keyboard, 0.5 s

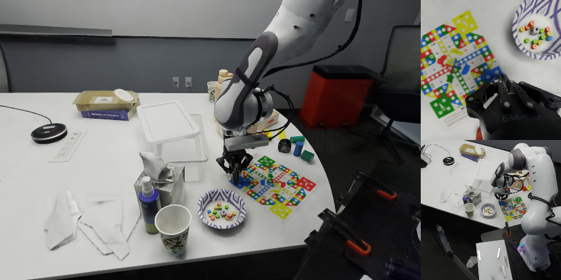R 109 569 601, 8 96 -28, -96 0 -28, 11. Camera 590, 2 56 83, 100 -4 0

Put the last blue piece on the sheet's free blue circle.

> a2 r39 s4 q4 j1 z15
